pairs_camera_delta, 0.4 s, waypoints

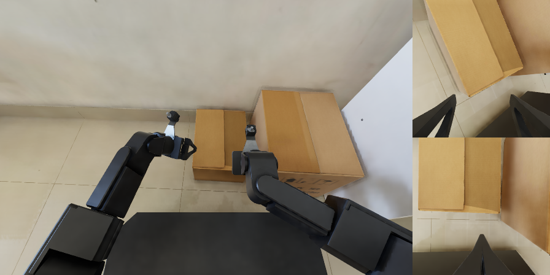R 124 80 596, 0 10 99, 100 2 -1, 0. L -69 33 636, 55 10 83, 81 17 -56, 68. Base. Camera 863, 0 -50 -87

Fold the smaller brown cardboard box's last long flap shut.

done
